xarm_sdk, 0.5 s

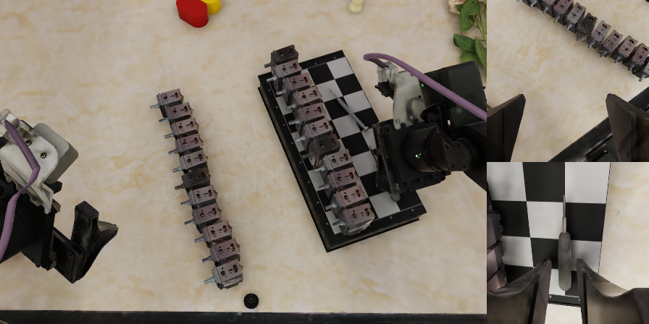R 276 -201 58, 36 28 -89, 34 -93 -16, 29. L 181 208 204, 65 -49 -58, -61 -80 0, 90. Camera -2 -2 752, 40 3 -92, 1 -100 -3
right.set_servo_cartesian([276.5, -201.2, 58.1, -170.1, -25.1, 15.8])
right.set_gripper_position(271)
left.set_servo_cartesian([180.7, 207.6, 204.2, -180.0, -54.4, -37.3])
left.set_gripper_position(847)

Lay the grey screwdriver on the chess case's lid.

right.set_servo_cartesian([279.4, -217.7, 128.1, -172.4, -26.8, 14.2])
right.set_gripper_position(376)
left.set_servo_cartesian([180.7, 207.5, 204.1, -180.0, -54.4, -37.3])
left.set_gripper_position(850)
